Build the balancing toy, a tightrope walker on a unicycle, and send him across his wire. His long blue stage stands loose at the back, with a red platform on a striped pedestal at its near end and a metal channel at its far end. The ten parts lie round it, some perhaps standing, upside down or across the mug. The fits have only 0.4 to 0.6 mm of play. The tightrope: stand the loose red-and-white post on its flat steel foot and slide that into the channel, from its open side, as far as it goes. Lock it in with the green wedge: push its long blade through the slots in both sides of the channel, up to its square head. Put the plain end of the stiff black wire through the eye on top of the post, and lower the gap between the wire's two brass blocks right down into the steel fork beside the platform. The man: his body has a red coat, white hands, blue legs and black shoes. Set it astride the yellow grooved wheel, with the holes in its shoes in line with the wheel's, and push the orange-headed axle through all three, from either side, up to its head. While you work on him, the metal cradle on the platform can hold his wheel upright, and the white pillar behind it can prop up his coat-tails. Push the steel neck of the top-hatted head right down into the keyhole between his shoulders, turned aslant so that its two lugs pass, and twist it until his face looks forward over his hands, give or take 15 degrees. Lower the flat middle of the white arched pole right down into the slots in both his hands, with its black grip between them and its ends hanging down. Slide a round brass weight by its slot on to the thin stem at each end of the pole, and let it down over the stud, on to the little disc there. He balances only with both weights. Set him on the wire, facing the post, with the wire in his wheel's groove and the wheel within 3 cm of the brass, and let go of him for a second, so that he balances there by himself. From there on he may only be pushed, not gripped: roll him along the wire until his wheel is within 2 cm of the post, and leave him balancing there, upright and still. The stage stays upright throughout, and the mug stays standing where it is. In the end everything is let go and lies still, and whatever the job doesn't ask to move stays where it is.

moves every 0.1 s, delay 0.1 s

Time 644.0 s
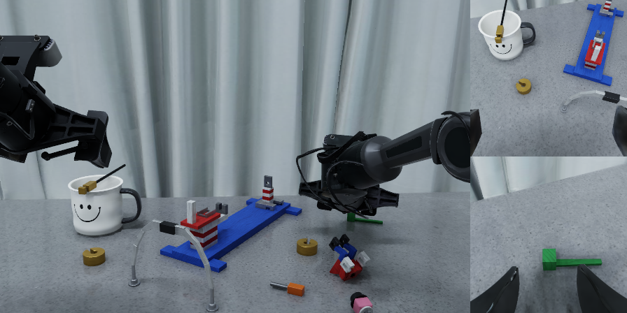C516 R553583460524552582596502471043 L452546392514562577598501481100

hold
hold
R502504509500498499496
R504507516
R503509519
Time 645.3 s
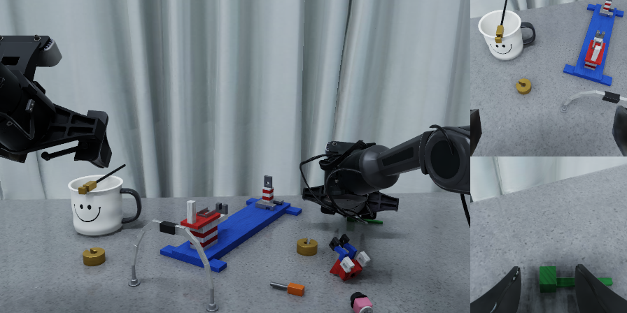C516 R555588468524552582596501471040 L452546392514562577598501481100

R500502509
R499501506
R499500505
R499500505
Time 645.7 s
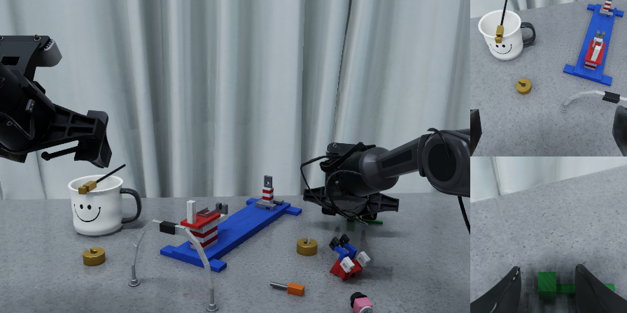C516 R556589469524552582596501471040 L452546392514562577598501481100

R499500505
R498500504
R498499503
R499499502
hold
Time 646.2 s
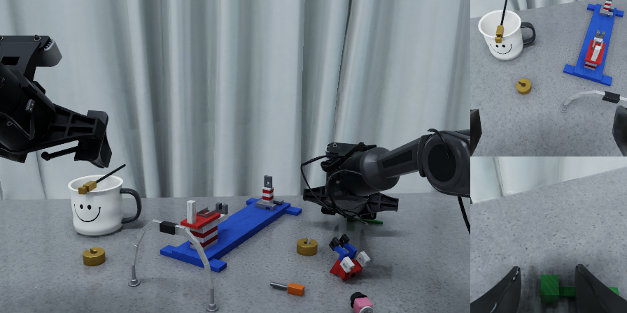C516 R556589470523552582596501472040 L452546392514562577598501481100

hold
hold
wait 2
R500500500500501500466
R500500500500501500466
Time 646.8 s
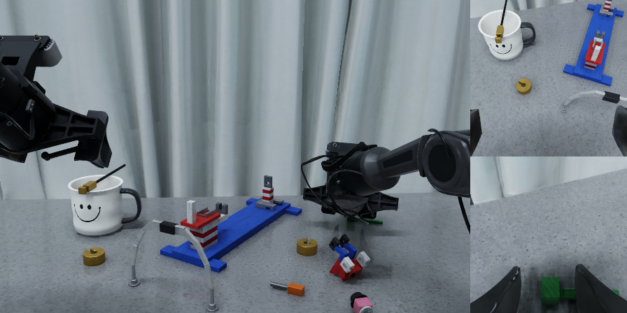C516 R556589470523552583596502473033 L452546392514562577598501481100

R500500500500501500481
hold
hold
hold
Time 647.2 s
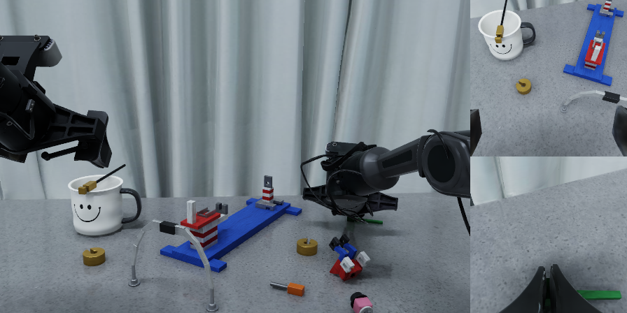C516 R556589471523552583596502472003 L452546392514562577598501481100

hold
hold
hold
hold
hold
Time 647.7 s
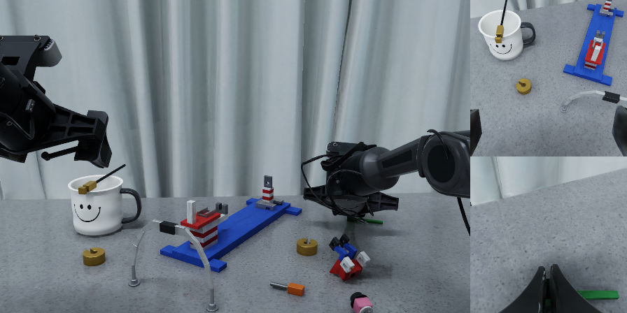C516 R556589470524552582596502471003 L452546392514562577598501481100

hold
R500500500500500500536
R500500500500500500536
R500500500500500500521
hold
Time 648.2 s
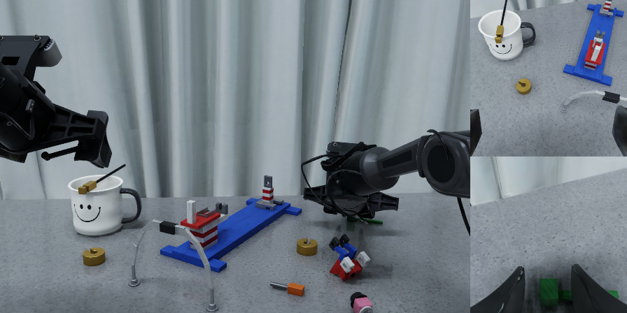C516 R556589470524552582596502471036 L452546392514562577598501481100

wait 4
R498495492
R497491486500501500500
R498492486
R496490485501501501507
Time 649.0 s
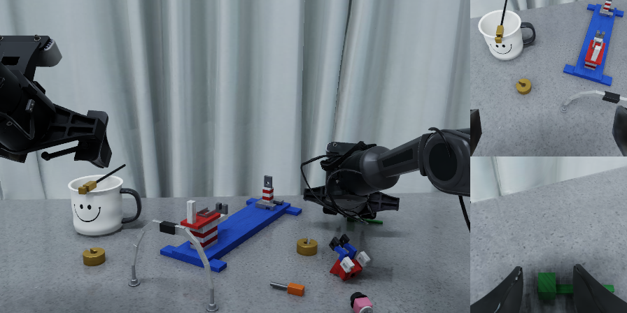C516 R556588468524552582596501471037 L452546392514562577598501481100

R496491486501501501507
R497492486
R497493488
R497494490500499500500
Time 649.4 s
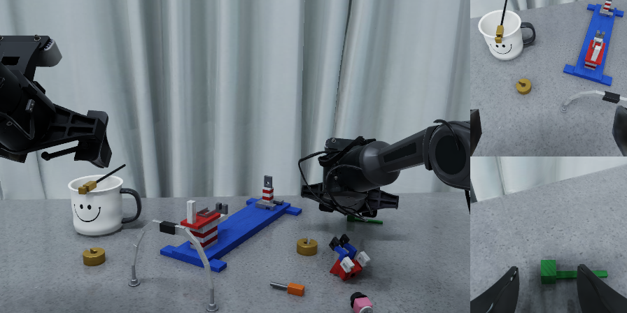C516 R554585464524552582595502470043 L452546392514562577598501481100

R498495490
R498495491
R498496491
R498497493
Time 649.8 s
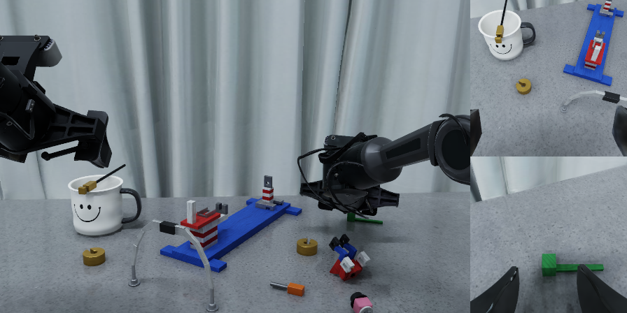C516 R553584462524552582596502471043 L452546392514562577598501481100

R500499494
R501500496
R502500497
R502500497
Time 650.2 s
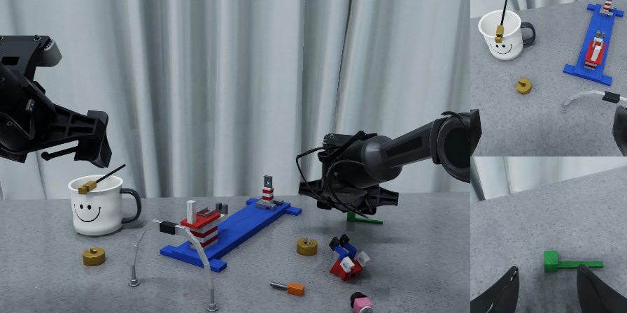C516 R553583461523552582596502472043 L452546392514562577598501481100

R501500497
R501500498
hold
hold
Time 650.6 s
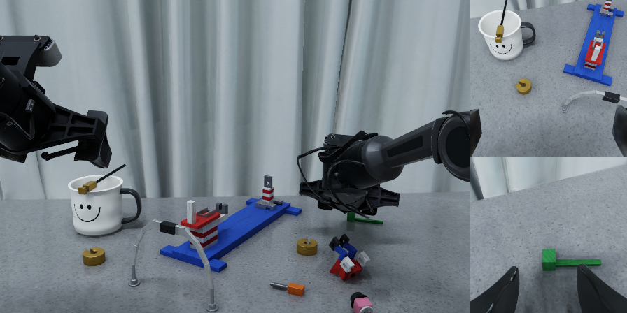C516 R553583460524552582596502471043 L452546392514562577598501481100

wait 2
R502504509500499500496
R504508515
R503510519
R505512519
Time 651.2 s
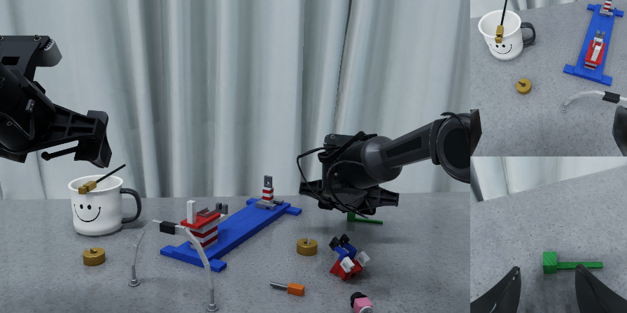C516 R553584462524552582596502471040 L452546392514562577598501481100

R504510517
R503508515
R502505512
R502505511
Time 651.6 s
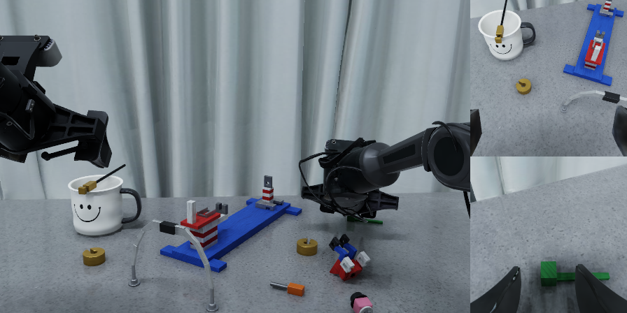C516 R555587466524552582596502471040 L452546392514562577598501481100

R502505511
R502504512
R502504511
R501503509
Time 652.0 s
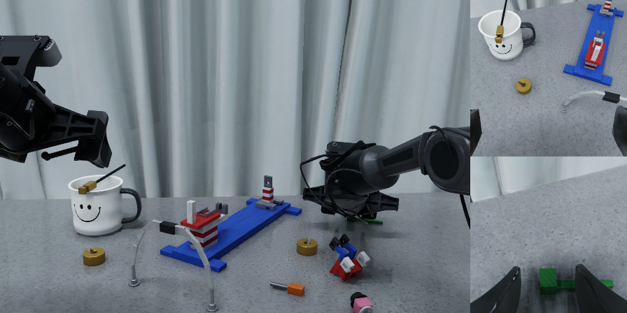C516 R556588468524552582596501471040 L452546392514562577598501481100

R500502506
R499500505
R499500505
R499500505
R499500505
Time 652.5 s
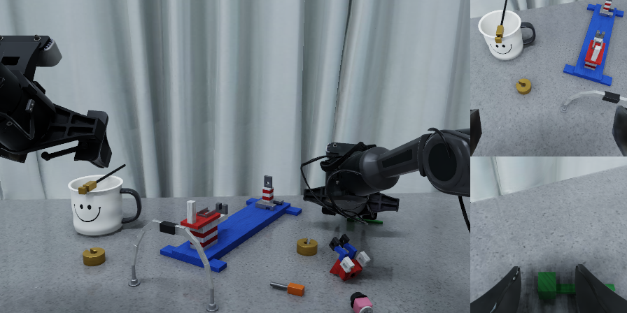C516 R556589469524552582596501471040 L452546392514562577598501481100

R499500503
hold
hold
hold
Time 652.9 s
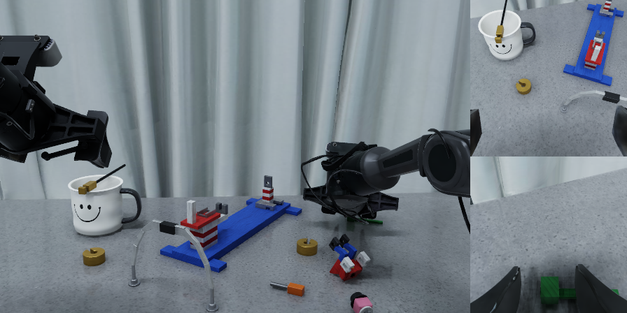C516 R556589470523552582596501472040 L452546392514562577598501481100

hold
hold
R500500500500501500466
R500500500500501500466
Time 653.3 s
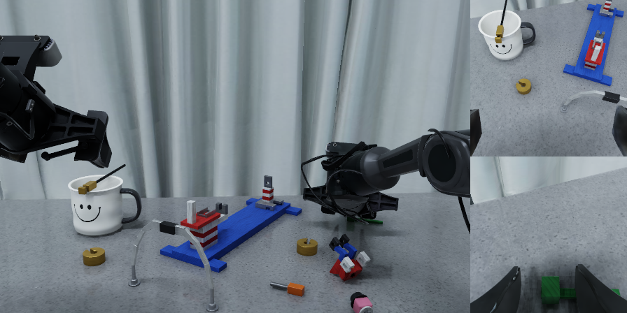C516 R556589470523552582596502472033 L452546392514562577598501481100

R500500500500500500481
hold
hold
hold
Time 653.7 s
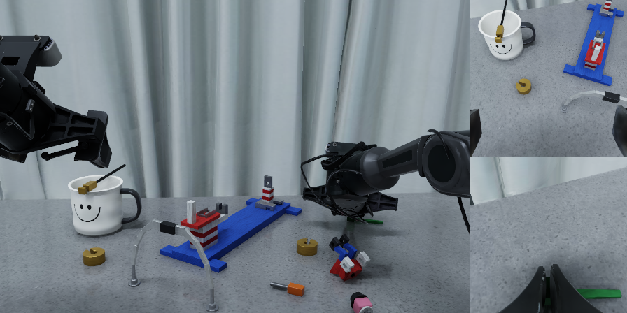C516 R556589470523552582596502472003 L452546392514562577598501481100

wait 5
R500500500500500500535
R500500500500500500535
R500500500500500500521
hold
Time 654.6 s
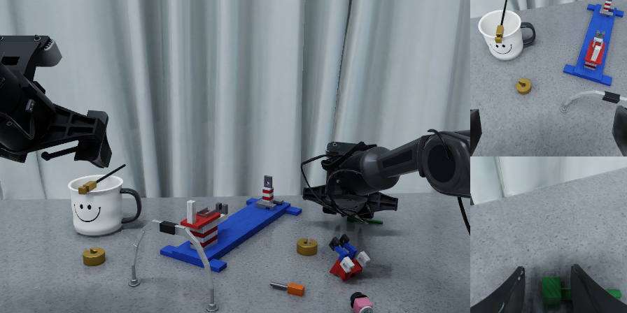C516 R556589470523552582596502472035 L452546392514562577598501481100

hold
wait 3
R499495492
R497491485500502500500
R497491486
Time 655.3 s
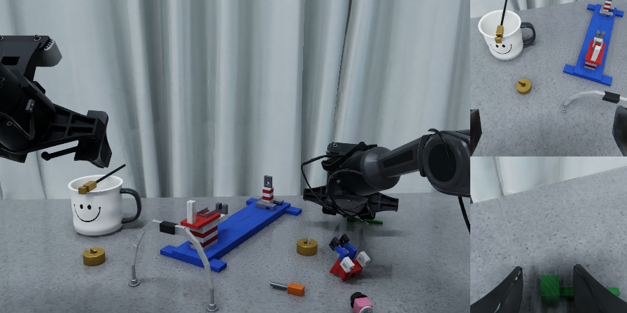C516 R556589469523553582596502472037 L452546392514562577598501481100

R495489487501501500507
R494491487501501501507
R495492487
R496493489
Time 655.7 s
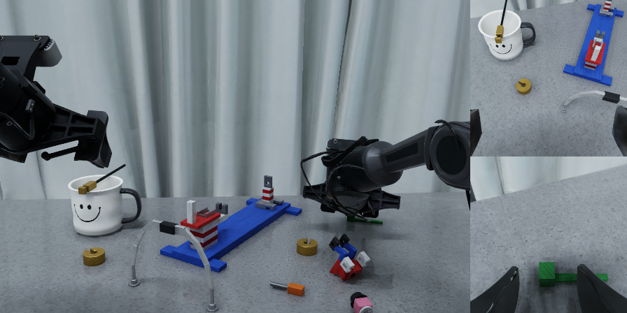C516 R555586465523553582596502471043 L452546392514562577598501481100

R496493490501500499500
R496494491
R497495491
R497495491
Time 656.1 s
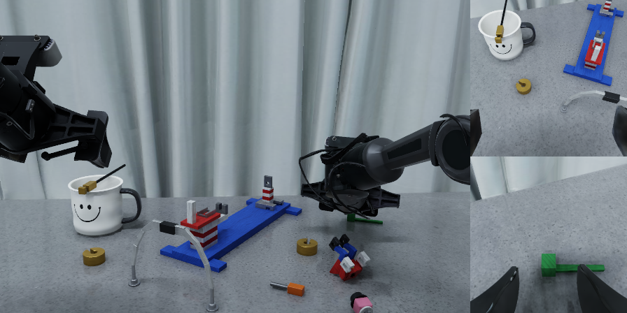C516 R553584462523552582596502472043 L452546392514562577598501481100

R498496493
R499498496
R500499498
hold
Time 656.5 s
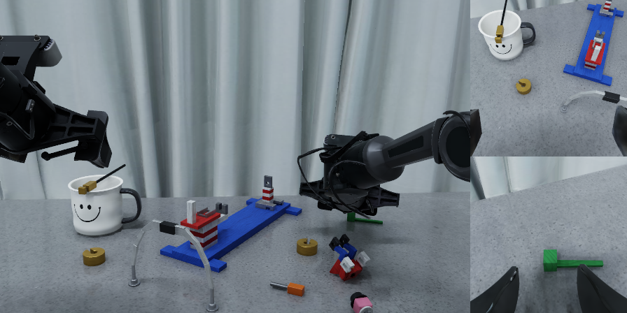C516 R553583461523552582596502472043 L452546392514562577598501481100

hold
hold
hold
hold
hold
